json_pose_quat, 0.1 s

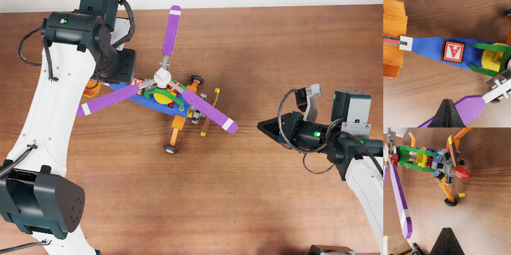R 301 -140 173, 42 76 -49, 0 -54 -84, 0. L 411 171 225, 26 -5 -96, -18 -98 0, 0. Camera 24 20 904, 36 0 -93, -3 -100 -1
{"right": {"position": [0.301, -0.140, 0.173], "rotation": [0.467, -0.858, 0.104, -0.188], "gripper": 0.000}, "left": {"position": [0.411, 0.171, 0.225], "rotation": [0.014, 0.987, -0.091, 0.133], "gripper": 0.000}}

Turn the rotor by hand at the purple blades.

{"left": {"position": [0.410, 0.173, 0.224], "rotation": [0.011, 0.987, -0.090, 0.130]}}
